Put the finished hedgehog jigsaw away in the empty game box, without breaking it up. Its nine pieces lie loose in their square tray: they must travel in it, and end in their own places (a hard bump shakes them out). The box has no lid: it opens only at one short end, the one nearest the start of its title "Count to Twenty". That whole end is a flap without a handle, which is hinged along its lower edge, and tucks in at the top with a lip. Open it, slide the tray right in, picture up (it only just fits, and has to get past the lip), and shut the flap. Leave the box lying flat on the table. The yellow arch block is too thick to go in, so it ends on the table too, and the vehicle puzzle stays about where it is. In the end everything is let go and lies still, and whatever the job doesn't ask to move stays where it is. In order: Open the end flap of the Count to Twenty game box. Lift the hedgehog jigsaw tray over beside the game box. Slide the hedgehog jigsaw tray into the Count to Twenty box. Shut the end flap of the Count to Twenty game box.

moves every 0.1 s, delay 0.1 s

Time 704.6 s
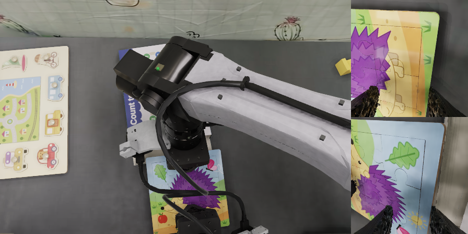C573 R503638271505595470488530595037 L506645246491589545509546412049

R500496476487500495500 L485480517510497498500
R500496478488499495500 L485481518510497498500
R499497479488499496500 L483481518510497499500
R499497479489499496500 L484482518510497499500
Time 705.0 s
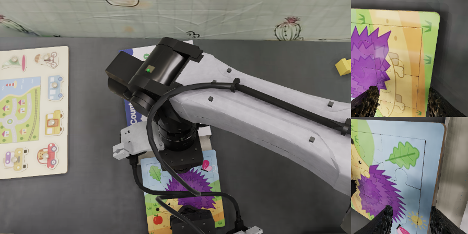C573 R501638271505595470487530594037 L504645246491589546510546412049

R502498479489499496500 L487482518510497499500
R504498479489499495500 L488481518510497499500
R505498480488500495500 L489481518510497499500
R505498480488500495500 L489481517510498499500
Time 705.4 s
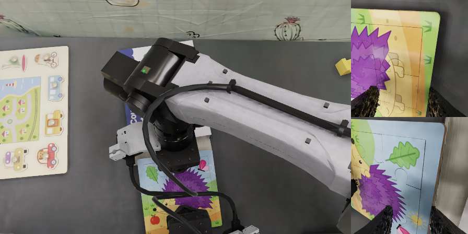C573 R500637271505595471486530594037 L503645246490589546511546412049

R505498480489500495500 L489481518510498499500
R505498480489500495500 L489481518510498499500
R505498480489500496500 L490481518510498499500
R505498480489500496500 L489481518510498499500
R505499480489500495500 L489481518510498499500
R505499480489500495500 L489481518510498499500
R505498480489500496500 L489481518510498499500
R505498480489500496500 L489481518510498499500
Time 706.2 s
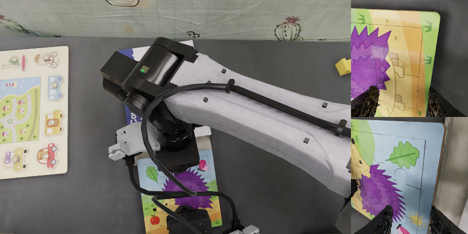C573 R500637271505595470486530594037 L503645246491589546511546412049

R506499479489500495500 L491482517510498499500
R507499479488500495500 L492485517510499501500
R507499478488500495500 L492489517510499502500
R508499478488500494500 L492489517510499503500
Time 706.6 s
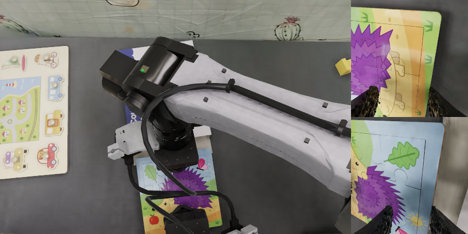C573 R500637271504596471486529595037 L503643246493589545514546412049

R507499478488500495500 L492489517510499503500
R508507479488500494500 L490496520510499504500
R509513480487500493500 L490502523510500505500
R509517481487500493500 L489505525510500505500
R510519481487500493500 L491507526510500505500
R512518480487500493500 L494507526510500504500
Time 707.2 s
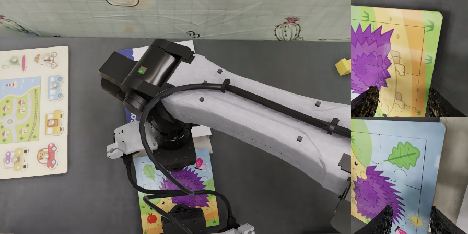C573 R498640272504596472486529595037 L501645246492589546514546413049

R514515479487500492500 L495506525510500504500
R515514478486500492500 L494507524510500505500
R515515477486500492500 L494508524510501505500
R515514476486500492500 L493507524510501505500
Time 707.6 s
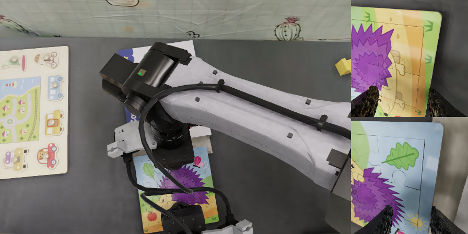C573 R498643273504596472486528595037 L502646247492589545515546412049

R514510476486499493500 L495504522510500504500
R513506475486499493500 L497500520510500504500
R514505474486499493500 L497500520510500504500
R514505474486499493500 L497500520510500504500
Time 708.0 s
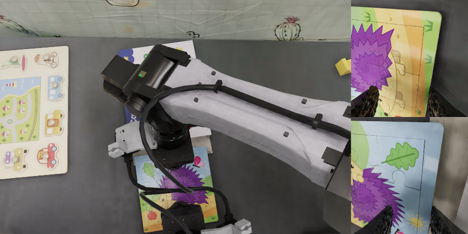C573 R498644273503596472486528595037 L502647247493589545515546412049

R514505474486499493500 L497500520510500504500
R514505474486499493500 L497500520510500504500
R514504474486499493500 L497500520510500504500
R514504474486499493500 L497500520510500504500
R514504474486499493500 L497500520510500504500
R514504474486499493500 L497499520510500504500
R515501475486499493500 L499497519510500504500
R518497475486499493500 L500494519510500504500
R519495476486499493500 L501493518510500504500
R520493476486499493500 L502492518510500505500
R519496476486499493500 L501494518509500505500
R518498475486499493500 L499497518509500505500
R516501475487499493500 L497500519509500505500
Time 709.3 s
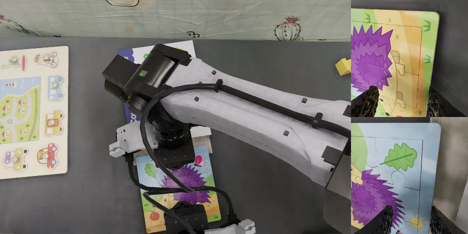C573 R499644273504596472486528595037 L503647247493589546515546412049

R514503475487499493500 L496502519509500504500
R514504475487499493500 L496502519509500504500
R514503475486499493500 L496502519509500504500
R514503475486499493500 L496502519509500504500
R514503475487499493500 L496502519509500504500
R514503475487499493500 L496502519509500504500
R514503475486499493500 L496502519509500504500
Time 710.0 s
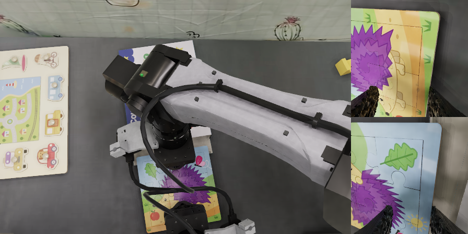C573 R499644274504596472486528595037 L503647248493589546515546413049

R514503474486499493500 L496501518509500504500
R514503474486499493500 L496499518509500503500
R514503474486499493500 L496499518509500503500
R510501483491500495500 L498503514500500501500
R507499492496500497500 L499506510491501498500
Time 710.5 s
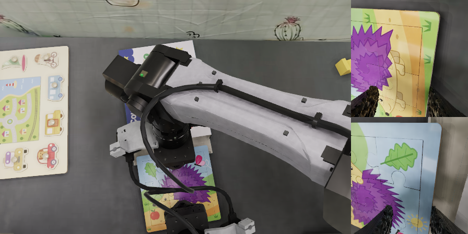C573 R499644274504596473486527595037 L503647248493589546515546413049

R504498499499500499500 L500508504484501497500
R500500500500500500500 L500500500500500500500
R500500500500500500500 L500500500500500500500
R501499498
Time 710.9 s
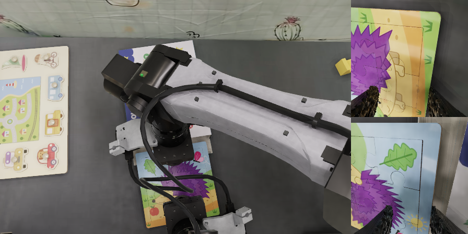C573 R498645276503597477485524596037 L503648250492591541517542411049

R502499496
R502499496 L500500498
R502499496 L500500498
R504496494496501499500 L502504494492502499500
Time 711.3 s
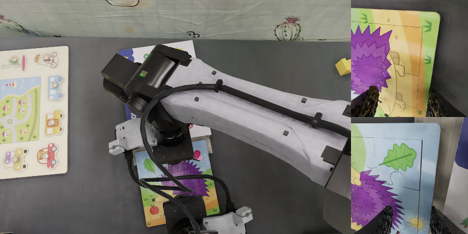C573 R498645276503597477485523596037 L503648250492591542517542411049

R506494493495501499500 L503508491482504497500
R506495494495501499500 L504509490481504497500
R506495495496501499500 L505508489482503496500
R507490493495501498500 L505507488487503497500
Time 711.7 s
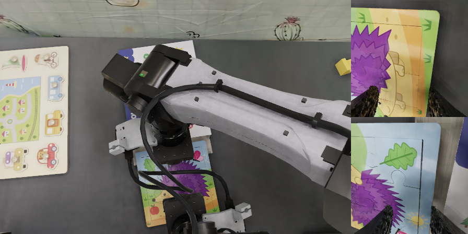C573 R498645276503597477485523596037 L502649251493593535516536408049

R509485492494501497500 L505506488490503497500
R509472492494501498500 L505506489491503497500
R509459492494501498500 L504506489491502497500
R509449494494501499500 L504506489491502497500
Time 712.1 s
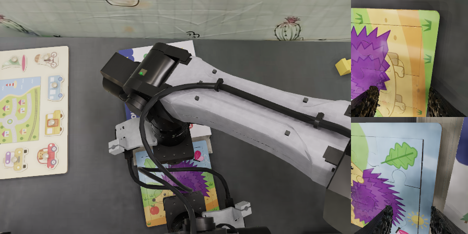C573 R499642276505597476486525596037 L502649251493594534515534407049

R508442498495502501500 L504506489492502498500
R503458520499509513491 L503506490491502498505
R500476540502515525491 L502507491491502498505
R497490562506522535486 L501507491490502497508
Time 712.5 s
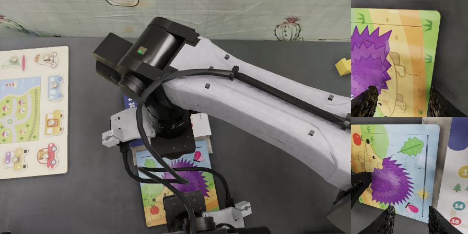C573 R500632279498597475490524596029 L502649251493594534515535407053

R487497579511526543491 L501508490490502497505
R475498587516526549487 L501508490489502497508
R467494590519526553491 L501508489489502497505
R464495589519524551491 L501509489489502497507
